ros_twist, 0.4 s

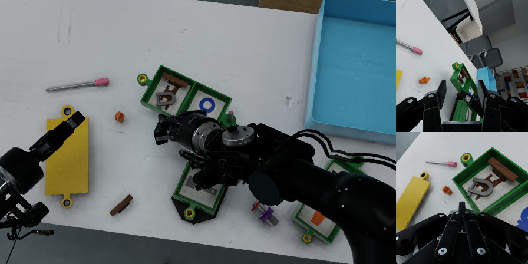R 432 103 99, 35 61 -71, 58 -74 -35, 0. L 382 262 196, 81 -46 -37, 9 -52 85, 52. Camera 174 -2 1019, 25 3 -97, 11 -99 0

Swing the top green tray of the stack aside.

right_twist: {linear: {x: -0.012, y: 0.004, z: 0.009}, angular: {x: 0.00, y: 0.00, z: 0.00}}
right_gripper: {position: 0.000}
left_twist: {linear: {x: 0.023, y: -0.033, z: -0.014}, angular: {x: 0.31, y: 0.00, z: -0.17}}
left_gripper: {position: 0.052}
